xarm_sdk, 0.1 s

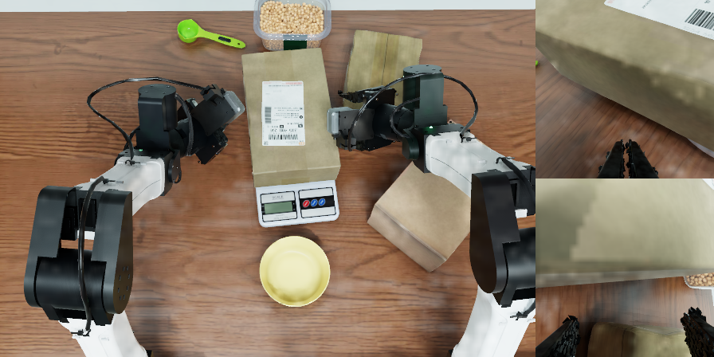R 482 -95 73, 51 62 -59, 75 2 66, 54. L 467 121 76, 60 -57 -56, -77 -60 -22, 0. Camera 39 34 921, 35 2 -94, 0 -100 -2
right.set_servo_cartesian([482.2, -94.9, 72.6, 131.7, -27.2, 118.6])
right.set_gripper_position(513)
left.set_servo_cartesian([467.3, 121.5, 75.8, -158.6, -52.8, -69.7])
left.set_gripper_position(0)

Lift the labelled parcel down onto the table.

right.set_servo_cartesian([475.3, -75.8, 73.9, 131.6, -27.0, 120.9])
right.set_gripper_position(516)
left.set_servo_cartesian([463.1, 103.8, 77.8, -158.1, -52.9, -72.3])
